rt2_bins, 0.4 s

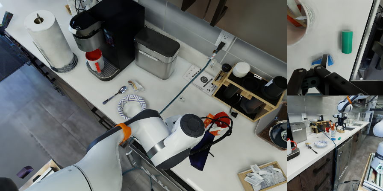R 522 -172 130, 0 -1 -100, -97 -23 0, 88. Camera 323 -171 944, 34 30 -89, 67 -75 0

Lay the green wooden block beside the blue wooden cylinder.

1 128 128 128 128 128 128 0
